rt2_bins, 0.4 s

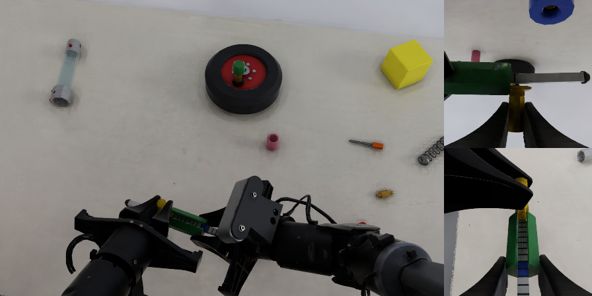R 208 -10 115, 14 85 -51, 98 -20 -7, 27. L 218 53 150, 83 -18 -53, 21 98 -1, 12. Camera 10 -61 722, 48 7 -87, 14 -99 0

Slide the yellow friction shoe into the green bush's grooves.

0 128 128 128 128 128 128 255 128 127 128 128 127 128 255
